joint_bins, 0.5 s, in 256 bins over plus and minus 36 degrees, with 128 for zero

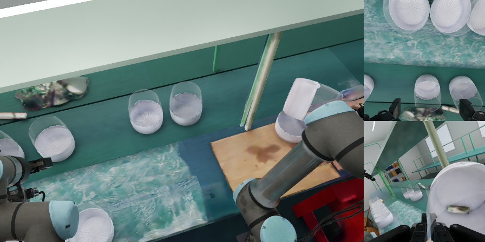R joints 5 -66 78 -25 -56 31, 310 -645 338, 49 85 -18, 76 -52 -40, 7. L joints 73 -125 111 -103 -82 -16, 379 371 432, 47 1 -88, -3 100 0, 88. Camera -124 72 1239, 53 -18 -82, -33 -95 0

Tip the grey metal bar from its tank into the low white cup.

144 142 143 102 161 154 0 128 128 128 128 128 128 255
